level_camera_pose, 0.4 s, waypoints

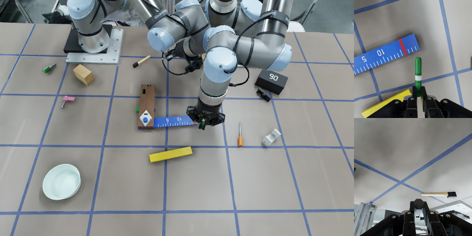R -5 718 763, -50 71 51, -71 0 -70, 18. L 122 687 374, -1 100 -3, 97 0 -24, 10. Camera 803, 4 86 51, 100 -5 0
R499680441450571551429500430018 L531672344499600497597500476010

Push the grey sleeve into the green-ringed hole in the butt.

R498679435448581529461508408000 L531672344499600497597500476000
